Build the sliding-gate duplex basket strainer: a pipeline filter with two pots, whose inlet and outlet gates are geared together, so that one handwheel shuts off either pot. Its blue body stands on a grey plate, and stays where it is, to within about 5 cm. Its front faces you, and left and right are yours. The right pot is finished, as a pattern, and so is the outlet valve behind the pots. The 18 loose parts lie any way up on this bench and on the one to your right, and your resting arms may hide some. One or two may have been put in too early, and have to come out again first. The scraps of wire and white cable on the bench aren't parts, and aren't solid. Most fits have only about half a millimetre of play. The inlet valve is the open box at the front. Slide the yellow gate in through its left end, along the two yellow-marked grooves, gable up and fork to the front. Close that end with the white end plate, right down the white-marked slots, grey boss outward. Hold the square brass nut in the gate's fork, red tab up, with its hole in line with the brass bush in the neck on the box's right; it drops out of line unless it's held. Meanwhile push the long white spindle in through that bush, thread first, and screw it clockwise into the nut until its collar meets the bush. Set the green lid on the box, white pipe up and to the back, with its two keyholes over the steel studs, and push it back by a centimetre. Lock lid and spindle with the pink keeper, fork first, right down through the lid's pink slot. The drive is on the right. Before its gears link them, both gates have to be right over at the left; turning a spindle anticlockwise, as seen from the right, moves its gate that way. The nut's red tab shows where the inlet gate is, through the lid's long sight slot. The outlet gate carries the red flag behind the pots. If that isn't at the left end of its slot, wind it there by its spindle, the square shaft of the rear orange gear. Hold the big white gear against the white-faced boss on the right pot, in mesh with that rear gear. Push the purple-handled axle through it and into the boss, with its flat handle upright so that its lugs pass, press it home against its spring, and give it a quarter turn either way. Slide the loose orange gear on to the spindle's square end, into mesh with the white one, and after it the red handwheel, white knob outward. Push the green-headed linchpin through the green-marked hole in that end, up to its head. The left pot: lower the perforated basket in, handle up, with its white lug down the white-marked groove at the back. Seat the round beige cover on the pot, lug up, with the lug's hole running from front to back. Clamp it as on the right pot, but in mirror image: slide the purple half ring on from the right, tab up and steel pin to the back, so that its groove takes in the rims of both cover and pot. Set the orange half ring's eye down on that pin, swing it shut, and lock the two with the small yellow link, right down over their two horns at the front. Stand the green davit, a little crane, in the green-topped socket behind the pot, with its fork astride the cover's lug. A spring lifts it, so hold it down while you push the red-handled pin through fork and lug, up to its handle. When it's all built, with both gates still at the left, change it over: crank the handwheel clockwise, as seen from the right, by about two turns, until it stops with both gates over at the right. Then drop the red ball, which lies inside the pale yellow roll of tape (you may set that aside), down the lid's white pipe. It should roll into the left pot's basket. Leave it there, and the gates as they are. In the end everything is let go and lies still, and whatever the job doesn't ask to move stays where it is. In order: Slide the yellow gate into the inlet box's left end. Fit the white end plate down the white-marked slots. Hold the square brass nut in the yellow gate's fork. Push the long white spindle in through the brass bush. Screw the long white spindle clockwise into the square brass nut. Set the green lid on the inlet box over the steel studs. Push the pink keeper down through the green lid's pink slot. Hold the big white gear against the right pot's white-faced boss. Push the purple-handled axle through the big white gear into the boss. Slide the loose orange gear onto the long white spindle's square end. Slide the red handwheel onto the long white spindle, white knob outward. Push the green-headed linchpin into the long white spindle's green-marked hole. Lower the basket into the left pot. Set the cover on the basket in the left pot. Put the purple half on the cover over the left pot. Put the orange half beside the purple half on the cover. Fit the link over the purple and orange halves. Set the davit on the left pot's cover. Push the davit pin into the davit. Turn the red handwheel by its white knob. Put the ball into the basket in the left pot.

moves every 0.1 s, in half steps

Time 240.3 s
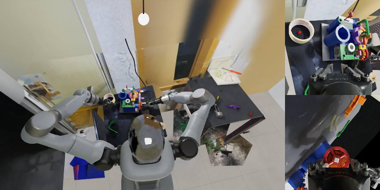C557 R486788409404518480500425434078e594706376 L433763400548584527587451497024e382648307

R498500500500500500508
hold
hold
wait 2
R517500504
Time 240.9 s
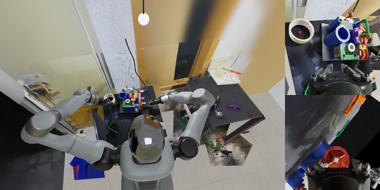C557 R486787409404518480500425434083e595706376 L433763400548584527587451497024e382648307

R531496507
R552492512
R558490513
R544494513
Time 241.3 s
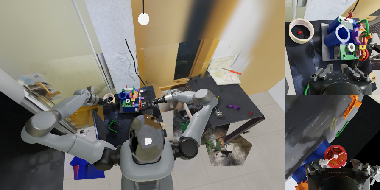C557 R494786411404518480500425434083e598704374 L433763400548584527587451497024e382648307

R519460506500500498460
R504420500500500500460
R500436500502500502460
R497464488499496506471
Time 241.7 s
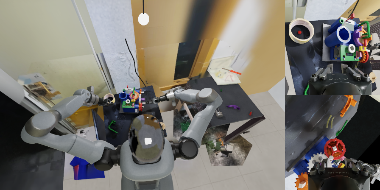C557 R497781411404522481496425434045e601698372 L433763400548584527587451497024e382648307

R492464497501496508480
R496494500500500500491
hold
hold
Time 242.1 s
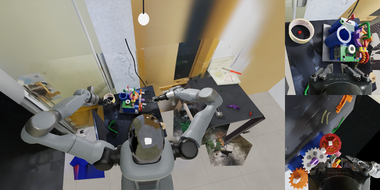C557 R496776411404518480500425434025e601698371 L433763400548584527587451497024e382648307

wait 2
R509506509502502498500e504498498
R527520539503512492500e509498493
R558540580506526481500e518494486
R594554616509538473500e528492479
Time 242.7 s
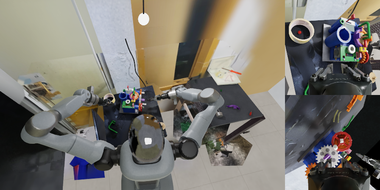C557 R503782422404528493484427433025e604697370 L433763400548584527587451497024e382648307

R635564641510548467500e533492474
R677568657510556461500e537492470
R724568659509564457500e540492463
R767560650509568455500e544492459
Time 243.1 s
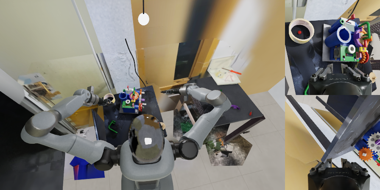C557 R542797454422553534438443446025e611695363 L433763400548584527587451497024e382648307

R804552626505570453500e543496457
R831538597502572451500e543496455
R701514545503540471500e525498473
R702506521501540474500e523498473
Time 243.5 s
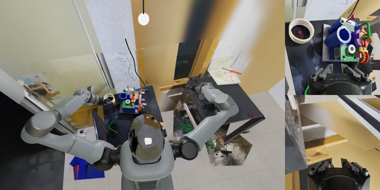C557 R596804471460570559409466478025e619694355 L433763400548584527587451497024e382648307

R773506509500556464500e528498465
R707500498499540476500e525500471
R689496476497536478500e521502473
R727488462497546470500e523500469
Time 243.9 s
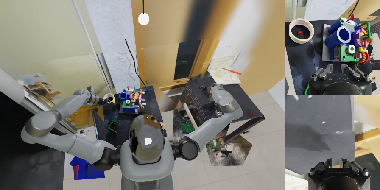C557 R634805470490575565402483504025e622694351 L433763400548584527587451497024e382648307

R760484436494552468500e528504461
R708484432495542474500e521504469
R643482447498530482500e514502478
R582490464499518490500e509500487
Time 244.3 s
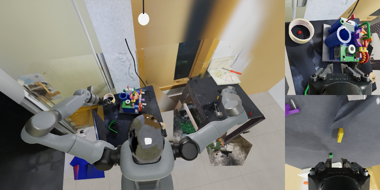C557 R680802456526576560407503537025e627695344 L433763400548584527587451497024e382648307

R533494486500508496500e504500496
R506496499
hold
hold
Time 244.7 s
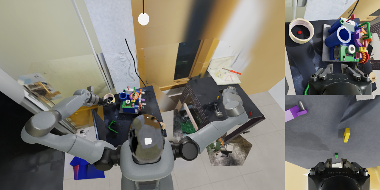C557 R683802455528576559408504539025e627696344 L433763400548584527587451497024e382648307

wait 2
R508518521502494500500
R519538542502490500500
R524536533500494498500
R521528524
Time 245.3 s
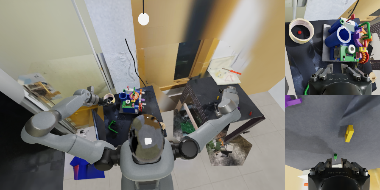C557 R685807462525575561406503535025e623703351 L433763400548584527587451497024e382648307

R517528524
R510524519
R509514511
R507508505
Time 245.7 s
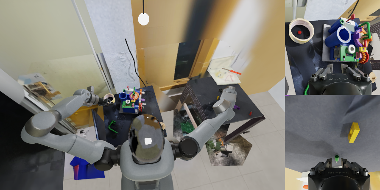C557 R687811465526575561406504535025e620710356 L433763400548584527587451497024e382648307

R501506506
R498504504
R500504504
R500504502500498500475
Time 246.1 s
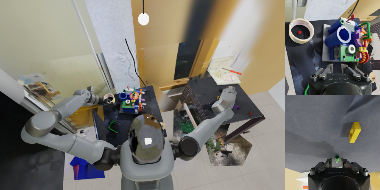C557 R688812466525575561406504535020e619712356 L433763400548584527587451497024e382648307

R498502500500498500475
R498502500500500500486
R500502500500500500491
R500502500500500500492
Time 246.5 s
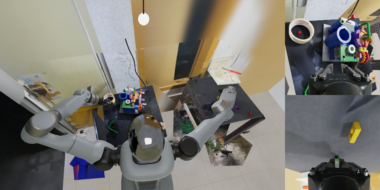C557 R687812466525575561406504534010e619712356 L433763400548584527587451497024e382648307

R500500500500500500492
R498492500
R498484500
R502444498
R504410498
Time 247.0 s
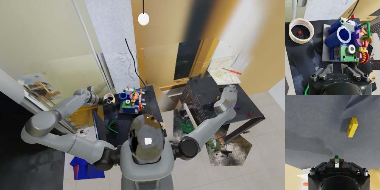C557 R687805465526575561406504534010e620706355 L433763400548584527587451497024e382648307

R502388504e511418477
R496394502e507424475
R498438500
R500480500
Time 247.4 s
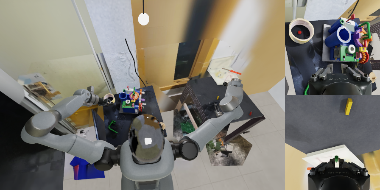C557 R687788466525574562406503534010e622694351 L433763400548584527587451497024e382648307

R501506494
R502502496
hold
hold
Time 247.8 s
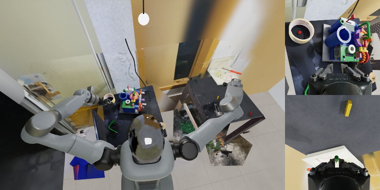C557 R687788466525575561406503534010e622694351 L433763400548584527587451497024e382648307

R504502498
R504502498
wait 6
R492502503e500500500
R469508512503500508491e500498500
R435514526508500517491e498498502
